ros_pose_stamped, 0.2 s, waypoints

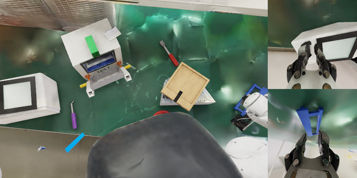R 110 -582 77, 4 -41 -91, 90 42 -15, 39. L 562 489 222, 22 -8 -97, -37 -93 0, 10. Camera 179 -8 1038, 19 -7 -98, -34 -94 0
right_pose: {position: {x: 0.1098, y: -0.5816, z: 0.0767}, orientation: {x: 0.513, y: 0.832, z: -0.169, w: 0.126}}
right_gripper: {position: 0.0392}
left_pose: {position: {x: 0.5622, y: 0.4891, z: 0.2220}, orientation: {x: 0.975, y: -0.190, z: 0.115, w: 0.020}}
left_gripper: {position: 0.0097}

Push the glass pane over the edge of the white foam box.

right_pose: {position: {x: 0.1049, y: -0.5866, z: 0.0719}, orientation: {x: 0.499, y: 0.835, z: -0.196, w: 0.122}}
right_gripper: {position: 0.0396}
left_pose: {position: {x: 0.5632, y: 0.4876, z: 0.2224}, orientation: {x: 0.974, y: -0.191, z: 0.117, w: 0.021}}
left_gripper: {position: 0.0087}
